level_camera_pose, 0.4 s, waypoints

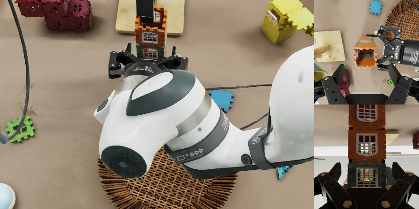R -12 755 574, 10 41 91, -99 0 11, 87. L -14 625 577, -1 100 0, -12 0 -99, 86. Camera 867, 0 86 51, 100 0 0
R497689394510541591401500511087 L497656394499600500488500401086

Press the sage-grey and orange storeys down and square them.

R496685385510541591401500511088 L497656394500600500488500401088
